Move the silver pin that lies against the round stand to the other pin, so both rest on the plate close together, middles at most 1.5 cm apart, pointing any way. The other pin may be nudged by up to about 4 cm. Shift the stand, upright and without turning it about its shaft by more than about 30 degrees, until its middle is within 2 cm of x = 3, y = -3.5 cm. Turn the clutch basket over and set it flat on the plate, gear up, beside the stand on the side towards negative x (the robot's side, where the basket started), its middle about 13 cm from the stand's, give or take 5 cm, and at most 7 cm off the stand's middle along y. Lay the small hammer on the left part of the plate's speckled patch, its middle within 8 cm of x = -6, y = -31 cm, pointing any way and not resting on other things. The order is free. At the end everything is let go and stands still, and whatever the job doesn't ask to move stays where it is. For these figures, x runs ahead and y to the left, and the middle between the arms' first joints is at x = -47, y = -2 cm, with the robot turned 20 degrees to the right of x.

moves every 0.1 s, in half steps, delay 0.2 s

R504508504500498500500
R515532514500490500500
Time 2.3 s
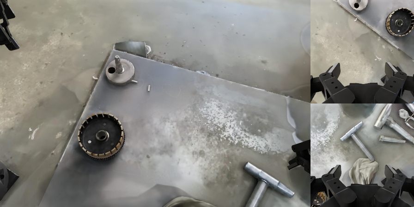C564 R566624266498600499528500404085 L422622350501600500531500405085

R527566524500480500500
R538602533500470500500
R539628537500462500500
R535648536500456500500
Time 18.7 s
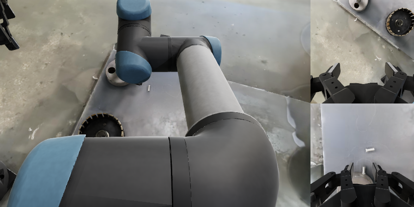C564 R489687362500600500474500403028 L422622350501600500531500405085

R496522498
R496514498
R499514499
R499514499
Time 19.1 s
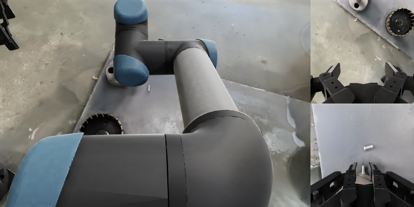C564 R488690362500600500470500405023 L422622350501600500531500405085

R500514497
R499510499
R500508497
R500508500
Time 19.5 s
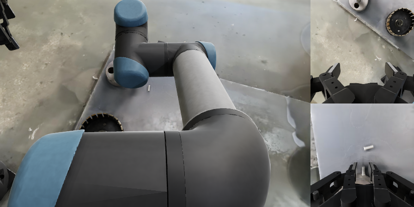C564 R487692362500600500470500405023 L422622350501600500531500405085

R500508500
R500508500
R500506500
R501506499
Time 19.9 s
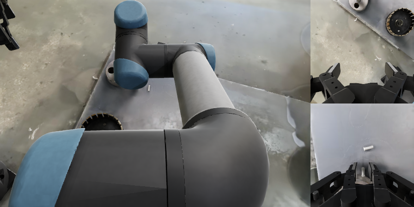C564 R487693362500600500470500405023 L422622350501600500531500405085

R501506499
R501504499
hold
hold
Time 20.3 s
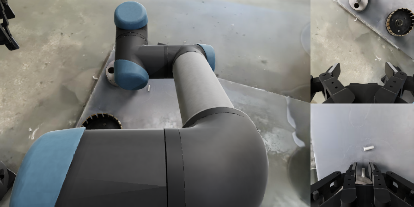C564 R487694362500600500470500405023 L422622350501600500531500405085

hold
R500502500500502500476
R500500500500502500476
R500500500500500500478
R500500500500500500493
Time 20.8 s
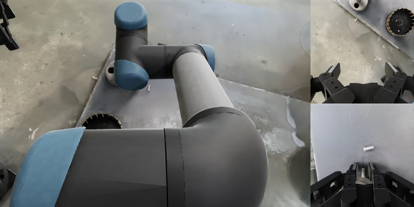C564 R487694362500600500469500405007 L422622350501600500531500405085

R500500500500500500494
R500500500500500500494
R500500500500500500494
hold
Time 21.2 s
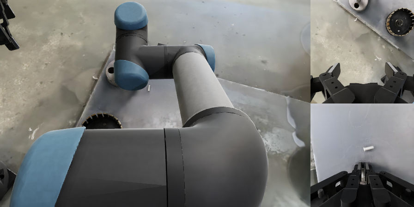C564 R487694362500600500470500405005 L422622350501600500531500405085

hold
hold
hold
R500492500
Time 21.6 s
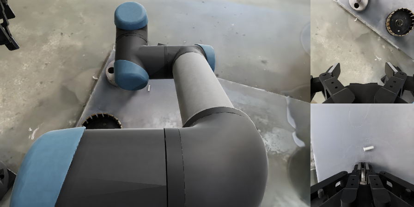C564 R487694362500600500469500405005 L422622350501600500531500405085

R500484500
R500476500
R501472501
R500478503
R500486503
R500492503
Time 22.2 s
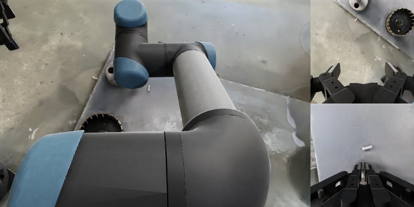C564 R487691361500600499469499405005 L422622350501600500531500405085

R501492504
R500492503
R500492503
R500494503
hold
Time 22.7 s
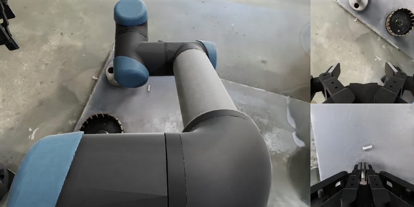C564 R487690361500600500469500405005 L422622350501600500531500405085

hold
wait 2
R500500500500490500494
R501500501500482500494
R503500500500468500494
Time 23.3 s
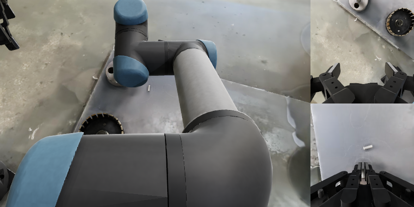C564 R487690362500600500470500405005 L422622350501600500531500405085

R504500502500462500494
R506500500500454500494
R507502502500454500494
R507502502500454500494
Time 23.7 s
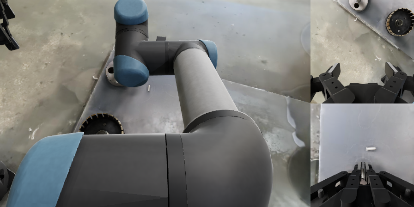C564 R488690362500600500489500401005 L422622350501600500531500405085

R507502502500456500494
R506502500500456500494
R506502500500456500494
R507502502500454500494
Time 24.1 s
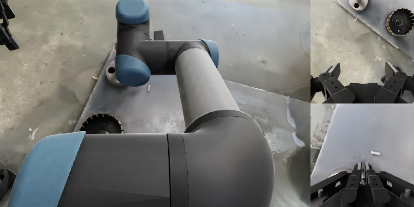C564 R489690362500600500521500402005 L422622350501600500531500405085

R507502502500454500494
R507502502500454500494
R506504500500456500494
R507504502500456500494
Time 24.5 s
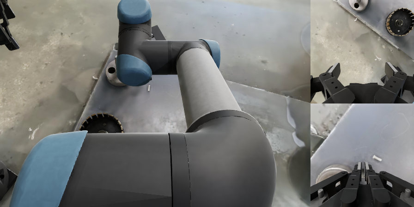C564 R490690362500600500548500412005 L422622350501600500531500405085

R507504502500456500494
R507502502500456500494
R506504500500456500494
R506504500500454500494
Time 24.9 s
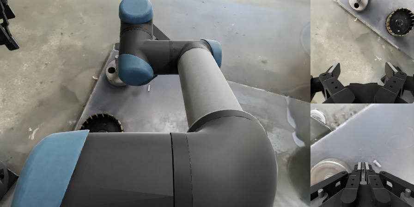C564 R491690363500600500570500429005 L422622350501600500531500405085

R507504499500454500494
R508504500500454500494
R508504500500456500494
R507502502500456500494
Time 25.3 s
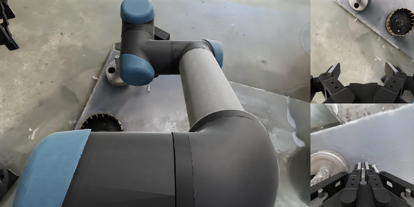C564 R491690363500600500586500448005 L422622350501600500531500405085

R506502500500456500494
R506504500500456500494
R506504500500456500494
R504508502500466500494
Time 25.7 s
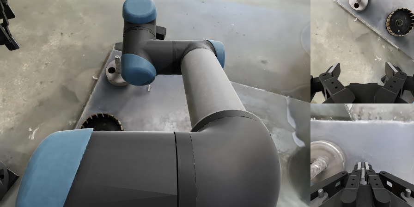C564 R493690363500600500597500477005 L422622350501600500531500405085

R504512502499474499494
R503520500499488499494
R503522500
R501522499
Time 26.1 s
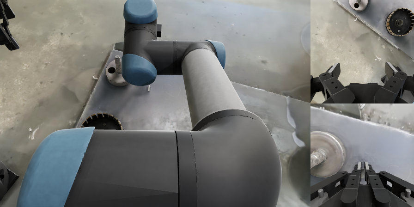C564 R493691363500600500600500495005 L422622350501600500531500405085

R502518496
R503512495
R505510490
R508508490
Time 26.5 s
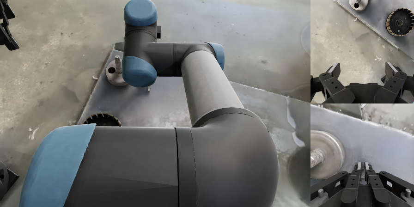C564 R493693363500600500600500495005 L422622350501600500531500405085

R508506488
R509504492
R506502492
R504502496
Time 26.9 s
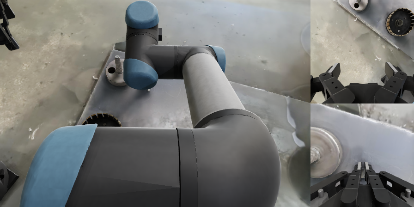C564 R494693362500600500600500495005 L422622350501600500531500405085

R503502497
hold
hold
R501502499500500500514
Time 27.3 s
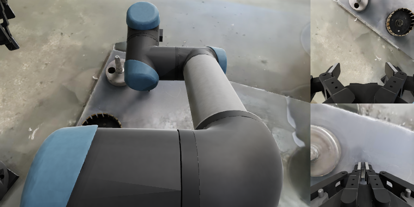C564 R495693361500600500600500495005 L422622350501600500531500405085

R501502499500500500511
R501502499500500500511
hold
hold
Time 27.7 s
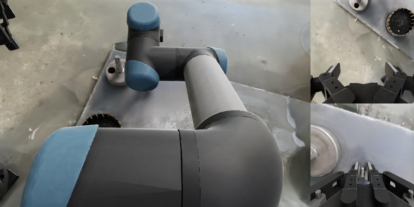C564 R495694361500600500600500495017 L422622350501600500531500405085

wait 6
R500488500
R500476503
R500466503
R500464506
R500470503
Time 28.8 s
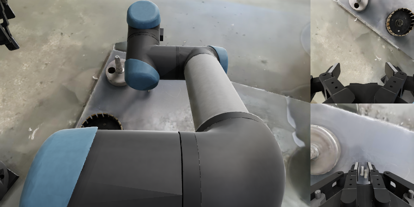C564 R495691361500600500600500495016 L422622350501600500531500405085

R498470504500500500513
R500468503500500500513
R500462506500500500512
R500462503
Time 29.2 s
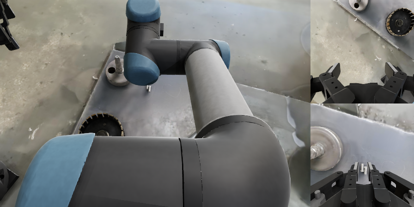C564 R495686361500600499600500495029 L422622350501600500531500405085

R498462504
R500462503
R500462506
R500470503
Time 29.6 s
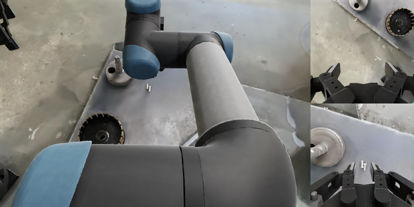C564 R495681362500600499600500495029 L422622350501600500531500405085

R498470504501500501513
R499468501501500501513
R500462503501500501511
R499462501
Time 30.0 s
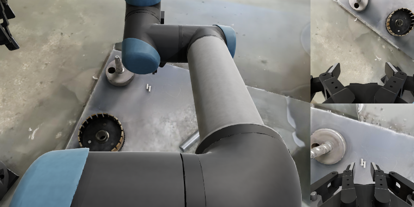C564 R495676362500600500600500495036 L422622350501600500531500405085

R500470503
R499482501
R499492501
R497494503
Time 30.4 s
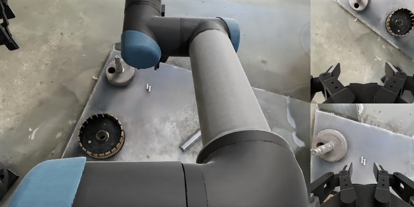C564 R495671362500600500600500495042 L422622350501600500531500405085

R497494503
R499496501
R499498501
hold
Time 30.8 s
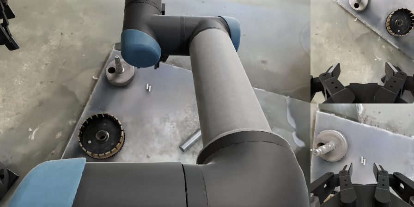C564 R495670362500600500600500495042 L422622350501600500531500405085

hold
hold
hold
R472496511499490499500
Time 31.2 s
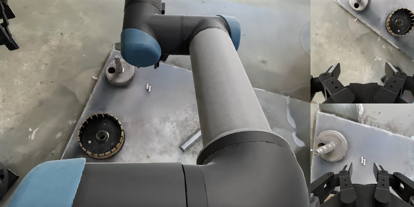C564 R495670362500600500600500495042 L422622350501600500531500405085

R412486539499466499500
R354478559500444500500
R357484550500446500500
R419494524500470500500
R477502504499492499500
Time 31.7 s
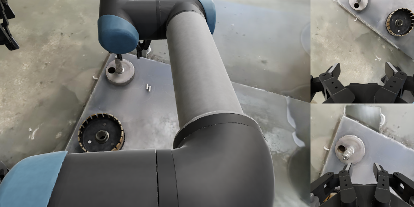C564 R475666370500600500598500521042 L422622350501600500531500405085

R503504500
R503504500
R501504501
R500506500
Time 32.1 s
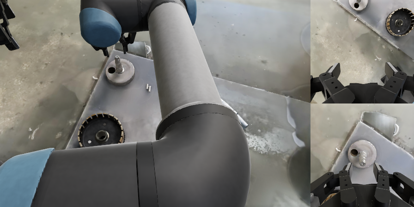C564 R472666371500600500597500525042 L422622350501600500531500405085

R500504500
hold
hold
hold
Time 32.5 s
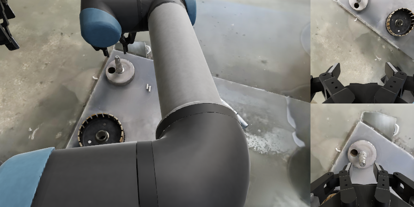C564 R472666371500600500597500525042 L422622350501600500531500405085

R500508500
R499516501
R499520501500500500493
R499520501500500500493
R499514499500500500495
R499512499
R499508499
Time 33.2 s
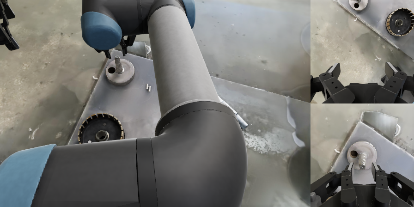C564 R472669371500600500597500525035 L422622350501600500531500405085

R499508499
R499508499
R499510499
R499510499
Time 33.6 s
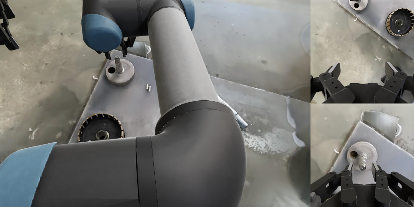C564 R472670371500600500597500525036 L422622350501600500531500405085

R499510499
R500508497
R500510497
R500510497
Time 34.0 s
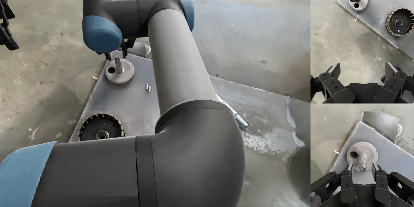C564 R472672371500600500597500525036 L422622350501600500531500405085

R499510499
R499514499
R499518499
R501516499
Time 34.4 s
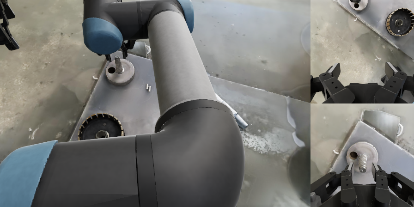C564 R472673371500600500597500525036 L422622350501600500531500405085

R501514499
R500514497
R499516499
R500516497
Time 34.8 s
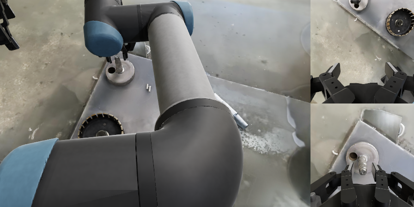C564 R472675371500600500597500525036 L422622350501600500531500405085

R500514500
R500510497
R500506500
hold
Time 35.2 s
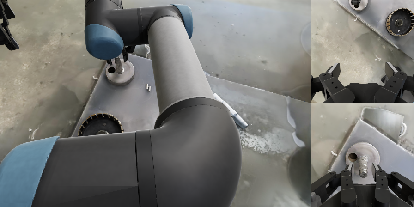C564 R472677371500600500597500525036 L422622350501600500531500405085

R500498500500500500495
R500496500500500500495
R500496500500500500464
R500494500501500501469
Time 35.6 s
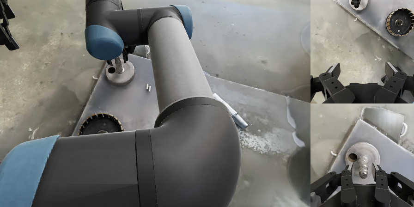C564 R472678371500600499597500525031 L422622350501600500531500405085

R500492500501500501471
R500492500500500500484
R500490500500500500484
R500488503500500500484
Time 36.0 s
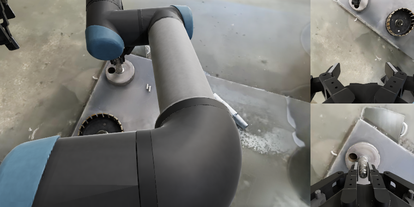C564 R472678371500600499597500525016 L422622350501600500531500405085

R500484503
R500480503
R500476503
R498472504
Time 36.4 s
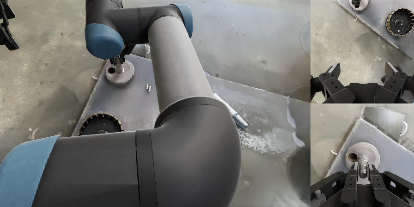C564 R472677371500600498597500525016 L422622350501600500531500405085

R500474506
R500480506
R500482506
R500482506
